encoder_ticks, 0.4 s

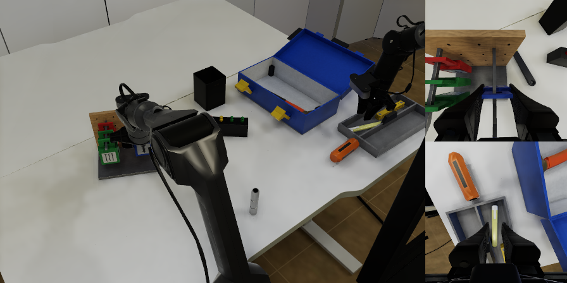R joints -16 98 -52 13 50 -100, 280 -341 66, 4 17 -98, 97 -25 0, 22. L joints -3 119 -86 -18 33 32, 509 242 84, 47 -21 -86, -38 -92 1, 46. Camera -230 524 803, 61 -41 -68, -56 -83 0
1870,3162,1456,2194,2613,915,22,2009,3400,1067,1839,2424,2415,46

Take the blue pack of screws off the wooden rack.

1870,3162,1456,2194,2613,915,22,2051,3274,1243,1774,2391,2516,1
